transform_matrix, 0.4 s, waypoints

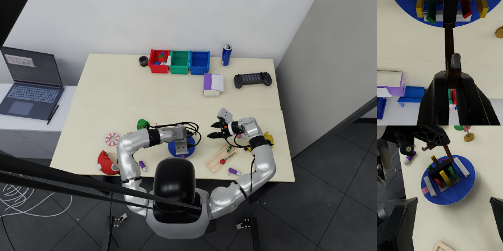R 320 -121 192, 9 85 -51, 88 -31 -36, 64. L 341 18 151, 50 4 -87, -9 100 0, 8. Camera -110 -47 1058, 47 3 -88, 2 -100 -2
right matrix: 0.464 0.881 0.094 0.320 0.416 -0.311 0.855 -0.121 0.782 -0.358 -0.510 0.192; gripper: 0.064
left matrix: -0.864 -0.086 0.497 0.341 -0.076 0.996 0.040 0.018 -0.498 -0.003 -0.867 0.151; gripper: 0.008

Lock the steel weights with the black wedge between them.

right matrix: 0.465 0.880 0.096 0.320 0.416 -0.312 0.854 -0.122 0.782 -0.357 -0.511 0.192
left matrix: -0.862 -0.087 0.499 0.342 -0.077 0.996 0.041 0.018 -0.501 -0.003 -0.865 0.144; gripper: 0.000
